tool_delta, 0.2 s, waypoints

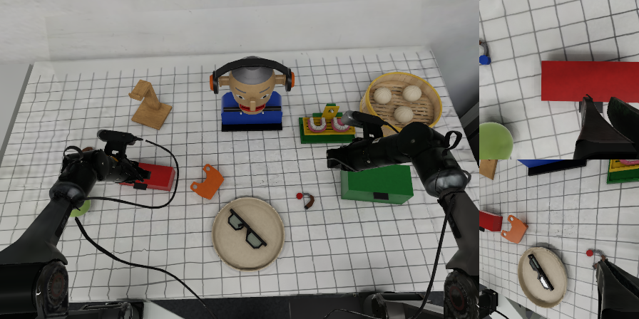R 198 677 319, -47 85 24, 88 46 9, 0. L -305 754 335, 1 94 35, 98 5 -17, 20. Camera 857, -3 90 44, 100 3 0

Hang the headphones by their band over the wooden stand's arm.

R500500500 L539487466513522511501
